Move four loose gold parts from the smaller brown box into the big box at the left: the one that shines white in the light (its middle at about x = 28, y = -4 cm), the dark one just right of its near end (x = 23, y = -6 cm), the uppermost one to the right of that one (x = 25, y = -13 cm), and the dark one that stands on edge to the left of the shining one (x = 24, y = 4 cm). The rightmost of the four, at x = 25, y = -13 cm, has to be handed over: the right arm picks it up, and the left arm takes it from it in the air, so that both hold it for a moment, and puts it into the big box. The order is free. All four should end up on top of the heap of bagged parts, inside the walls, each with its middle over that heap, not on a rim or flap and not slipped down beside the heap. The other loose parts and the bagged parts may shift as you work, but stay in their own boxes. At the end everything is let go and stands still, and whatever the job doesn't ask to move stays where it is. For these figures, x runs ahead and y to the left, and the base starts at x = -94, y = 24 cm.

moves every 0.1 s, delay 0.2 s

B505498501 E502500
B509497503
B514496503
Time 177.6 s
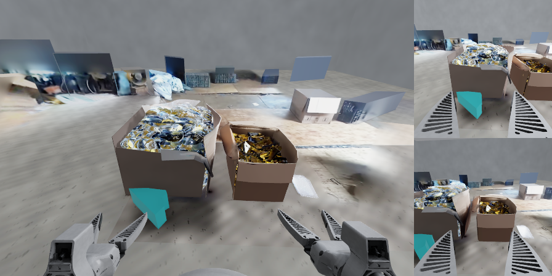C530 R567604330498533595600505500119e551560167 L438605327495535594600505504119e441557164 E500530

B518494504
B520493504
B521492504
B521492505
B521492505
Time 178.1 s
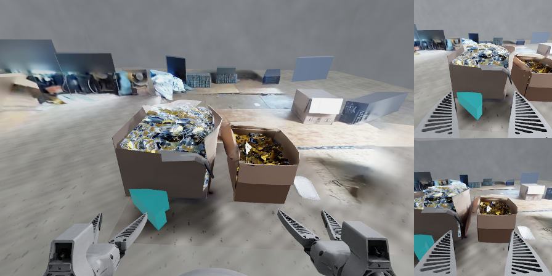C530 R567606332499533595600505500119e550562169 L438606330495535594600505504119e440559166 E500530

B521492504
B521492504
B521492504
B521492505
B521492505
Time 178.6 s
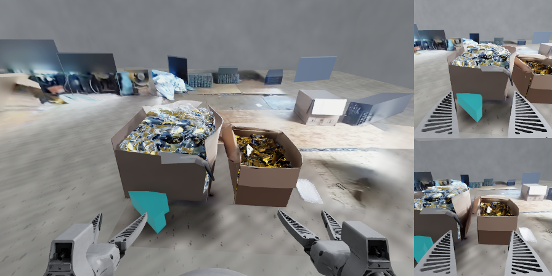C530 R569605330498533595600505500119e553561167 L440606328495535594600505504119e442558164 E500530

B521492504
B521492504
B521492504
B521492505
B521492505
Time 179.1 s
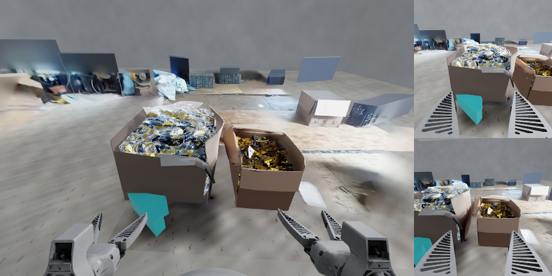C530 R562604330499533595600505499119e545560167 L433605328495535594600505503119e435557165 E500530

B521492504
B521492504
B521492504
B521492504
B521492504
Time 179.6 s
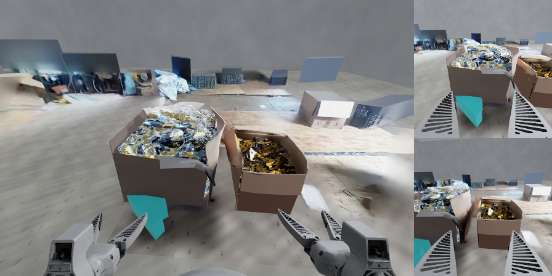C530 R567604334499533595600505499119e550560171 L438604332495535594600505503119e440557169 E500530

B521492505
B521492505
B521492505
B521492504
B521492504
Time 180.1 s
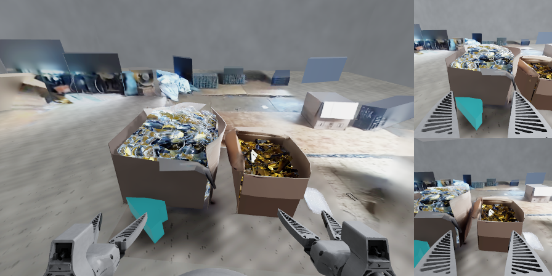C531 R563610330496533594600505502119e551566166 L434610324493535594600505506119e441563160 E500530

B521492504
B521492504
B521492504
B521492504
B521492505
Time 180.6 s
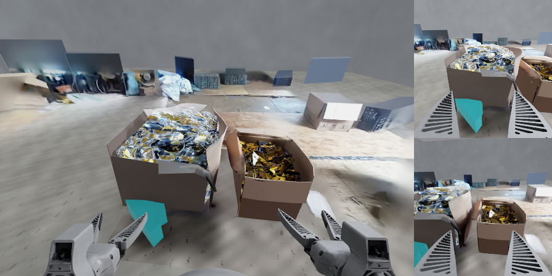C530 R569607331499533595600505499119e552563168 L439608329495535594600505503119e441560165 E500530

B521492505
B521492504
B521492504
B521492504
B521492504
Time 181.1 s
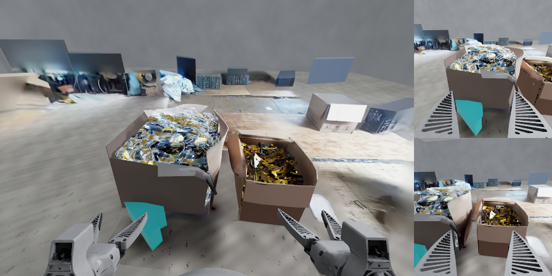C530 R568609332500533595600505498119e549565169 L439609331496535594600505502119e439562167 E500530

B521492504
B521492505
B521492505
B521492505
B521492504
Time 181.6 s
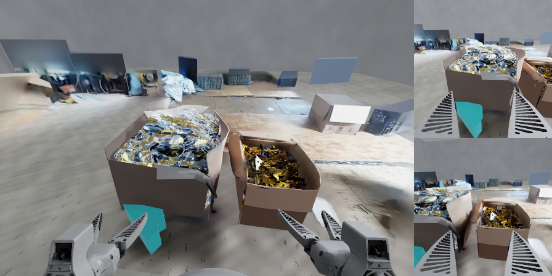C530 R568608331499533595600505499119e551564168 L439608329495535594600505503119e440561165 E500530

B521492504
B521492504
B521492505
B521492504
B521492504
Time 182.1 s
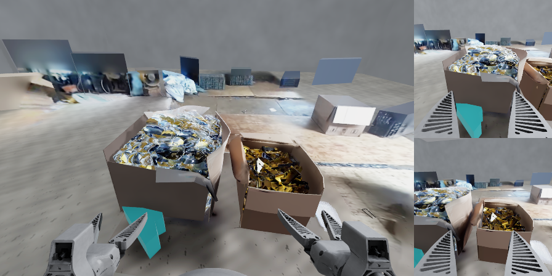C529 R570607334499533595600505499119e553563170 L441608332495535594600505503119e442560168 E500530

B521492504
B521492504
B521492505
B521492505
B521492504
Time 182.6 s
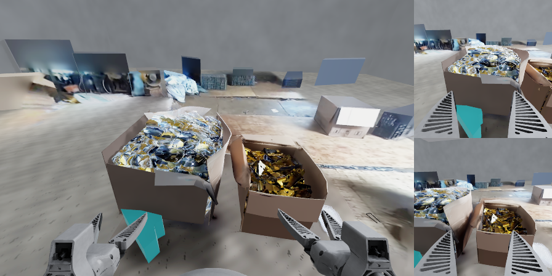C530 R566608330500533595600505498119e547564167 L436608329496535594600505502119e436561166 E500530

B521492504
B521492504
B521492505
B521491505
B521491504
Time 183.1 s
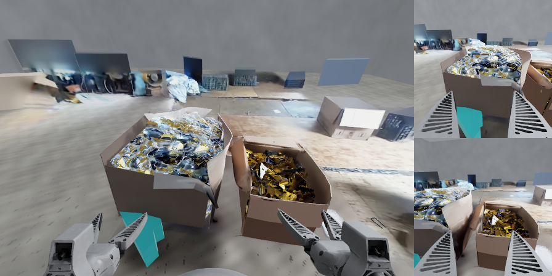C530 R563605330498533595600505500119e547561167 L433606327495535594600505504119e436558164 E500530

B521491504
B521492504
B521492505
B521492504
B521492504
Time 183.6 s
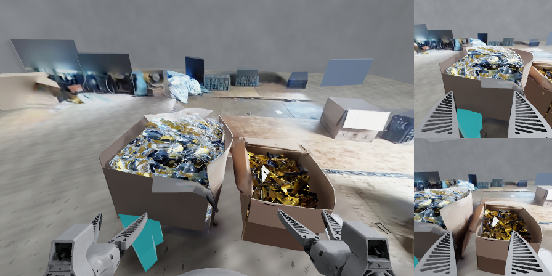C530 R568606332498533595600505500119e553562169 L439607329495535594600505504119e442559166 E500530

B521492504
B521492504
B521492505
B521492505
B521492505
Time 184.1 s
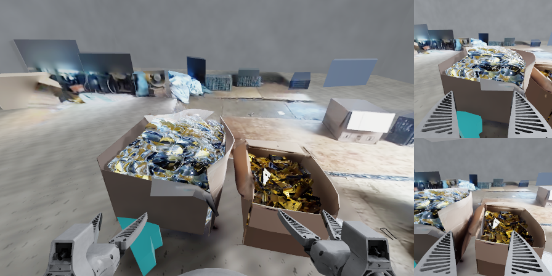C530 R568609332498533595600505500119e552565169 L438609329494535594600505504119e442562165 E500530

B521492504
B520492504
B520492504
B520492504
B521492504
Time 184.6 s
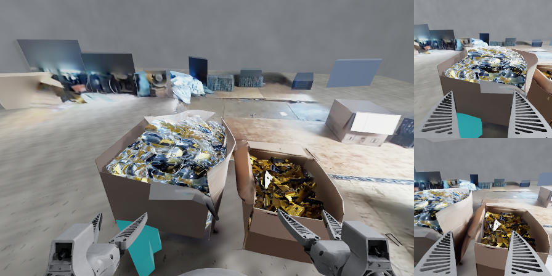C531 R566608332499533595600505499119e550564168 L437609329495535594600505503119e439561166 E500530

B521491505
B521491505
B521491504
B521492504
B521492504
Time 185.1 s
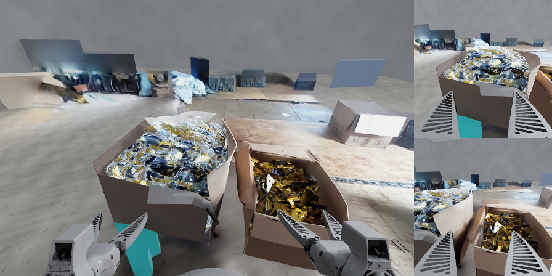C530 R564608333499533595600505499119e547564170 L435608332495535594600505503119e437561168 E500530

B521492504
B521492504
B521492505
B521492505
B521492505
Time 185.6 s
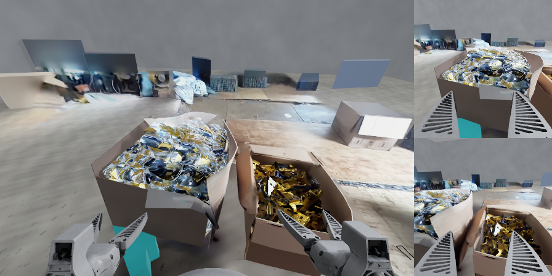C530 R569606333498533595600505500119e553562170 L439606330495535594600505504119e442559166 E500530

B520492504
B520491504
B520491504
B521491504
B521492504
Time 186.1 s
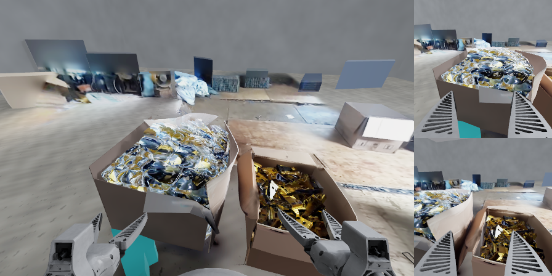C531 R568609332499533595600505499119e552565169 L439609330495535594600505503119e441562166 E500530

B521492504
B521492505
B521492505
B521492505
B521492504
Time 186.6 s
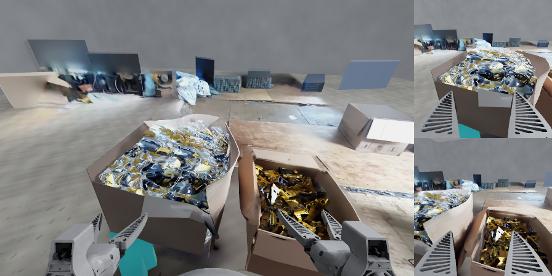C530 R569604334499533595600505500119e552560171 L440605332495535594600505504119e442557168 E500530

B521492504
B520492504
B520491504
B520491504
B521491504
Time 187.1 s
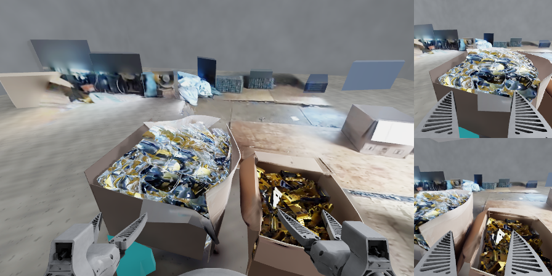C530 R567603331498533595600505500119e551559167 L438604328495535594600505504119e441556164 E500530

B521492505
B521492505
B521492504
B521492504
B521492504
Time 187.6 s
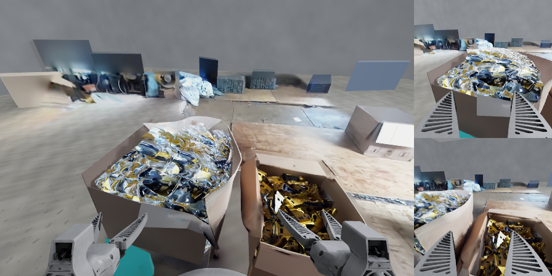C531 R568608332499533595600505499119e551564169 L439608330495535594600505503119e441561166 E500530

B521492504
B520492505
B520491505
B520491504
B516493503
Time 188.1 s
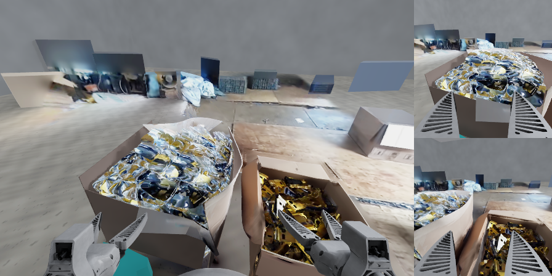C530 R572606331499533595600505500119e555562167 L443606328495535594600505503119e445559165 E500530

B511494502
B507496501
hold
hold
hold
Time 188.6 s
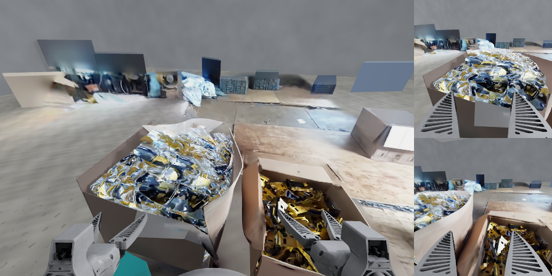C531 R567605332499533595600505499119e550561169 L438606330495535594600505503119e439558166 E500530

hold
hold
R507511508501501503460
R513521516502502507460
R515522520503502508473
R514518519504503512500
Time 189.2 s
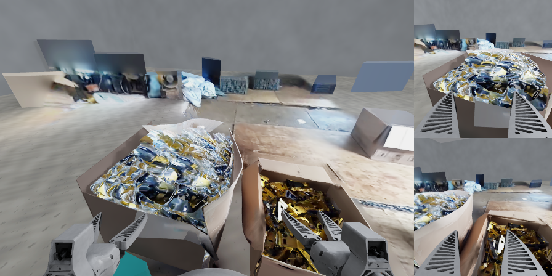C531 R569608334499532595600508499087e550565171 L438606330495535594600505503119e439558166 E500530

R513516518504505517500e501527519
R513516518504505519500e504526519
R513517519503504518500
R514518521502504518500
R514521521500504519500
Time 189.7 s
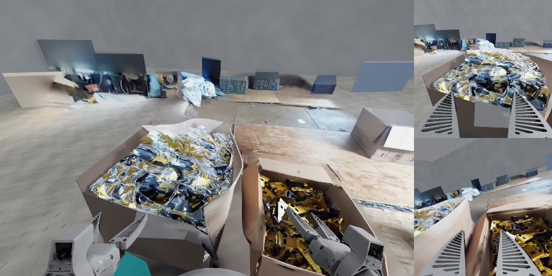C531 R576618342497527596593535493073e550580181 L438606330495535594600505503119e439558166 E500530

R514522523497503519500e514528528
R514523525496503518500e518528530
R509515518497501510500
R508515518495501508500
R512521522492502511500
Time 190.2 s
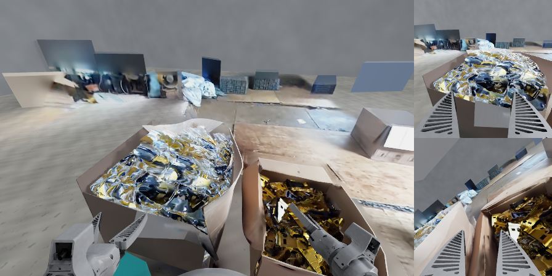C531 R584629352494529596577562486073e554593194 L438606330495535594600505503119e439558166 E500530

R510518522493501510500
R508518523493501507500
R509522525490501507500
R509521525490501507500
R508520526489500504500
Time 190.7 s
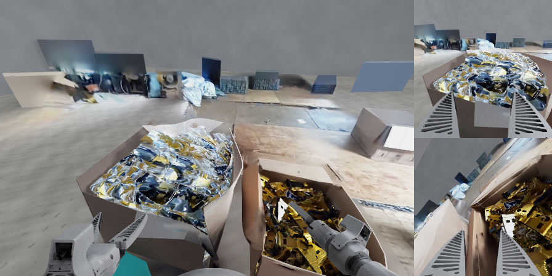C531 R590641361492542590566571473073e559602210 L438606330495535594600505503119e439558166 E500530

R507523526488500502500
R506519526489500502500
R506521525488500500500
R506524525487499499500
R503520524489498499500
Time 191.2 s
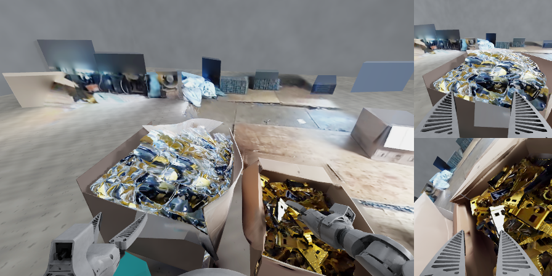C531 R594655372490561579561566456073e566608233 L438606330495535594600505503119e439558166 E500530

R504520523489497498500e518496542
R504524522488497497500e520493542
R508523519489498496500
R505517517494498497500
R505515514497499498500
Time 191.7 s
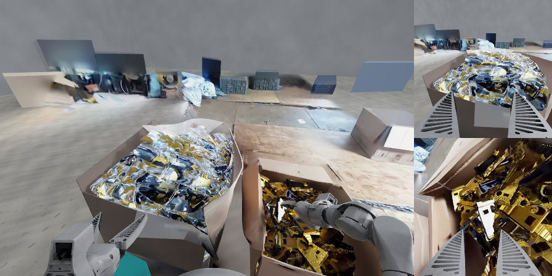C531 R596670382490578562565552445073e572607255 L438606330495535594600505503119e439558166 E500530

R505514511
R504510509499500499500e510497506
R504508507e510497505
R506506506
R504506506
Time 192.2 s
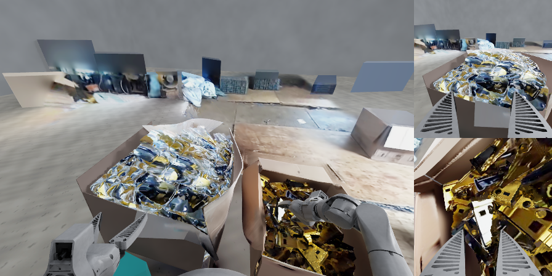C531 R597678387491581558568547444073e576605263 L438606330495535594600505503119e439558166 E500530

R503505505499500500500
R503504505
R502504505
R501504504
R502502504
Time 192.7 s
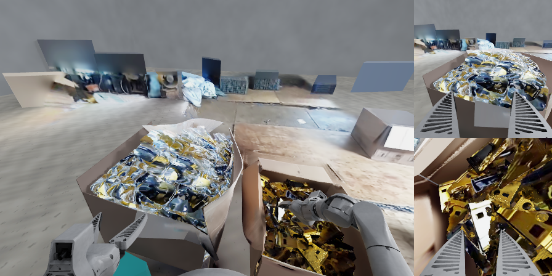C531 R598681388491582557568547443073e578604265 L438606330495535594600505503119e439558166 E500530

R502500503
R502499502
R501499502
R501499502
R501500502
hold
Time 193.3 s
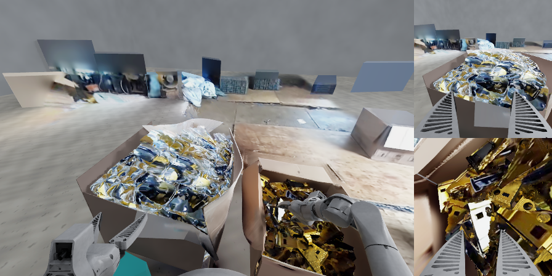C531 R598682389491582557568547443073e578604266 L438606330495535594600505503119e439558166 E500530

hold
hold
R500509506
R499516512501499501500
R500516513501499502500
R503509507
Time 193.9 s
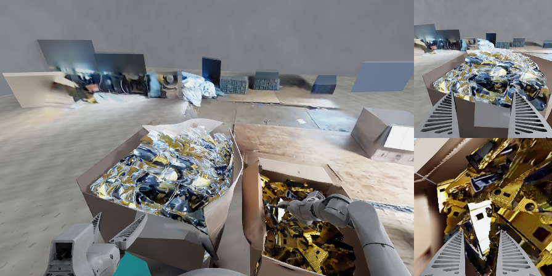C531 R598685391491582557568547444073e578603267 L438606330495535594600505503119e439558166 E500530

R502506506
R500508507
R500508507
R500506506
R500505505
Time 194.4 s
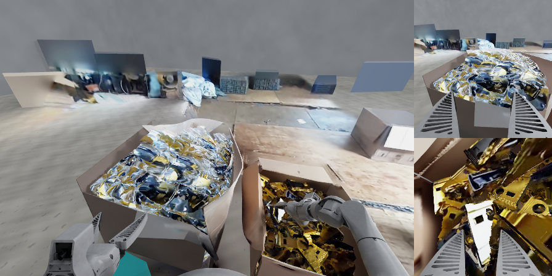C531 R598690395489581557568548444073e579601271 L438606330495535594600505503119e439558166 E500530

R500504504
R500504504
R499505504
R500504503
R500502502
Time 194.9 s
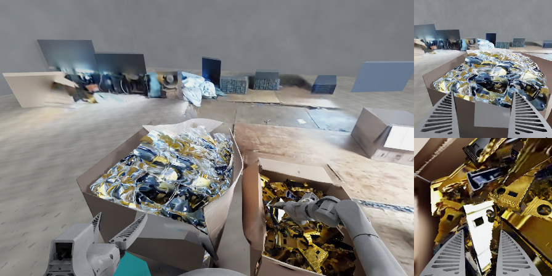C531 R597693397489581557568548444073e579600274 L438606330495535594600505503119e439558166 E500530

hold
hold
hold
hold
R500500499500500500460
R500500499500500500460
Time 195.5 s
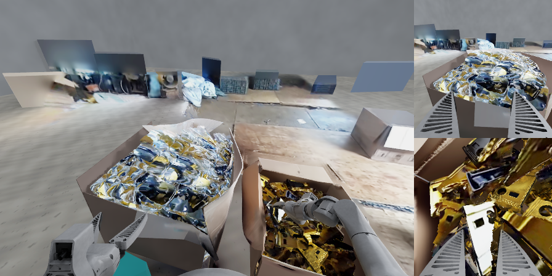C531 R597693398489581557568548444073e579600275 L438606330495535594600505503119e439558166 E500530

R500500500500500500460
R500501499500500500460
R500501499500500500460
R500483498
R499465497
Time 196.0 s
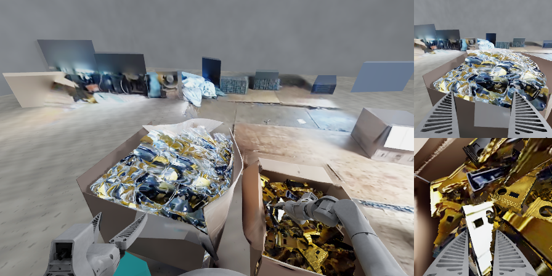C531 R597693398489581558568548444055e579600275 L438606330495535594600505503119e439558166 E500530

R496458496
R495460495
R495477497
R495493499
R497500498
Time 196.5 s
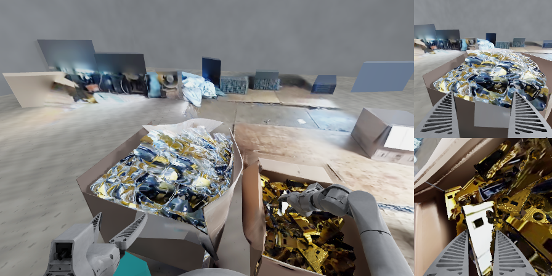C531 R598677397490581558568548444055e578601272 L438606330495535594600505503119e439558166 E500530

R498500499
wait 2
R495476499502497498490
R491453499504495496490
R487447503508492492490
R486451504511489489490
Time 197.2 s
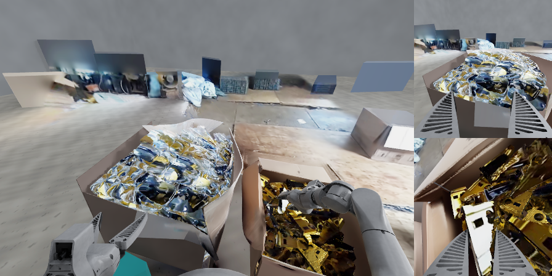C531 R596669396490580559570548447055e578602271 L438606330495535594600505503119e439558166 E500530

R485454505511487488490e519503476
R486455507510488487490e525499481
R487453511510488487490
R483451514510487488490
R480451516509486487490
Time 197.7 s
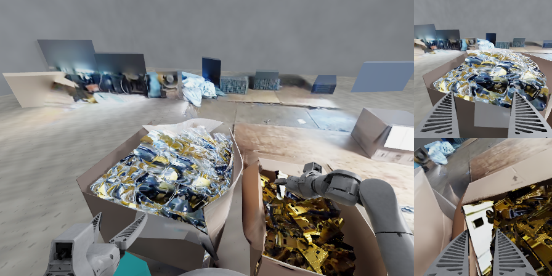C531 R587644399491570570587541471055e584603264 L438606330495535594600505503119e439558166 E500530

R477450519509486487490
R475449523509485488490e529481518
R472449525508485488490e532476523
R473448528508486488490
R468448529507485489490
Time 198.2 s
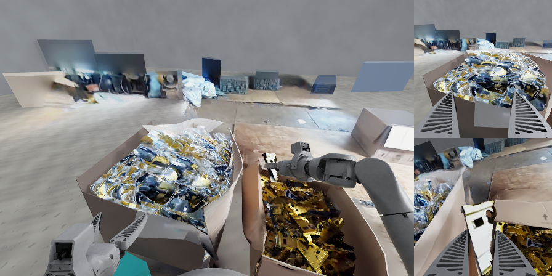C531 R573622406485562577597523500055e593597268 L438606330495535594600505503119e439558166 E500530

R465454529506485489490
R464456529506485489490e513464541
R467464524504488490490e511465535
R476467523504491492490
R474472520504491494490
